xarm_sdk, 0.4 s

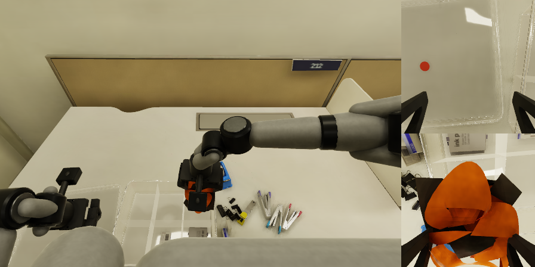R 365 62 131, 0 1 -100, 8 100 1, 73. L 287 383 118, 35 4 -94, 7 -100 -1, 89. Base. Camera 65 60 653, 71 0 -70, 0 -100 0
right.set_servo_cartesian([364.7, 61.7, 131.1, 179.2, -0.3, 175.3])
right.set_gripper_position(691)
left.set_servo_cartesian([287.3, 383.4, 117.7, -179.3, -20.3, 3.9])
left.set_gripper_position(843)
base.move(0.0, 0.0, 0.0)

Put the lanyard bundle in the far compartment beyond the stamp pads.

right.set_servo_cartesian([357.9, 71.4, 130.3, 179.2, -0.3, 179.6])
right.set_gripper_position(640)
left.set_servo_cartesian([287.4, 383.5, 117.7, -179.3, -20.3, 3.9])
base.move(-0.1, 0.0, 0.0)
